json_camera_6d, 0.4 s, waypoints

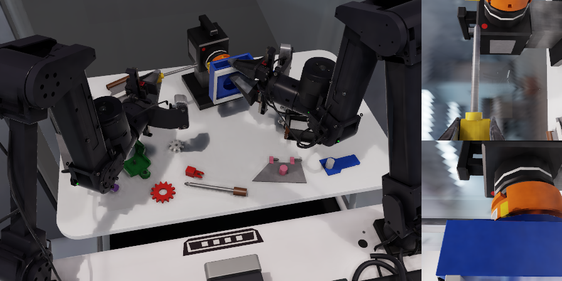R 47 -145 852, -84 -42 34, 0 63 78, 27. L -113 -124 843, 31 -73 61, 3 65 76, 26. Camera 698, 0 -65 -76
{"right": {"position": [0.047, -0.145, 0.852], "rotation": [0.541, -0.652, 0.531, 0.000, 0.632, 0.775], "gripper": 0.027}, "left": {"position": [-0.113, -0.124, 0.843], "rotation": [0.949, 0.223, -0.224, 0.028, 0.648, 0.762], "gripper": 0.026}}

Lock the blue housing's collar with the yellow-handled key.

{"right": {"position": [0.047, -0.143, 0.854], "rotation": [0.539, -0.654, 0.531, 0.014, 0.636, 0.771], "gripper": 0.015}, "left": {"position": [-0.113, -0.124, 0.844], "rotation": [0.948, 0.227, -0.224, 0.025, 0.647, 0.762], "gripper": 0.014}}
